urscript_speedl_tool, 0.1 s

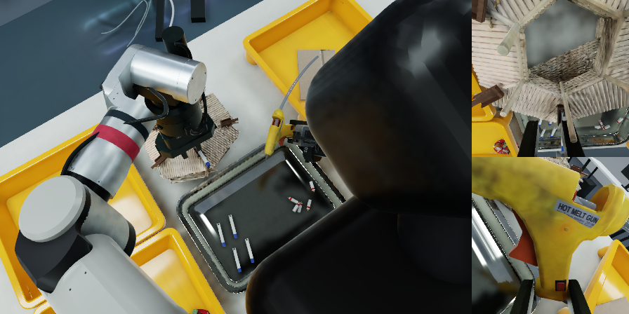R 135 805 352, -75 54 38, 12 -46 88, 29. L -97 743 284, 7 99 -13, 85 0 53, 20. Camera 891, 0 94 34, 100 0 0

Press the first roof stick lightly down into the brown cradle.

speedl(in_tool([0.000, 0.000, 0.000, 0.00, 0.00, 0.00]), a=5) # right
rq_move(255) # right
speedl(in_tool([-0.003, 0.003, -0.002, 0.00, 0.00, 0.00]), a=5) # left
rq_move(174) # left
